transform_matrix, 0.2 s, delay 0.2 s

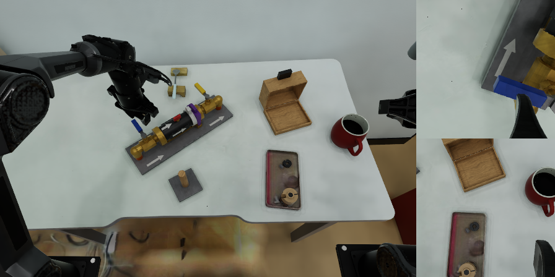R 230 -312 365, 55 -1 -83, -8 -100 -4, 12. L 386 193 151, -1 1 -100, -54 -84 -1, 39. Camera -10 0 728, 48 2 -87, -3 -100 -3
right matrix: 0.830 -0.079 0.552 0.230 -0.090 -0.996 -0.008 -0.312 0.551 -0.043 -0.834 0.365; gripper: 0.012
left matrix: 0.842 -0.539 -0.010 0.386 -0.539 -0.842 0.013 0.193 -0.015 -0.006 -1.000 0.151; gripper: 0.039

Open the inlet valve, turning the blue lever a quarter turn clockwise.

right matrix: 0.831 -0.079 0.551 0.230 -0.089 -0.996 -0.009 -0.312 0.550 -0.041 -0.834 0.365; gripper: 0.011
left matrix: 0.973 -0.229 -0.004 0.372 -0.229 -0.973 -0.002 0.244 -0.003 0.002 -1.000 0.147
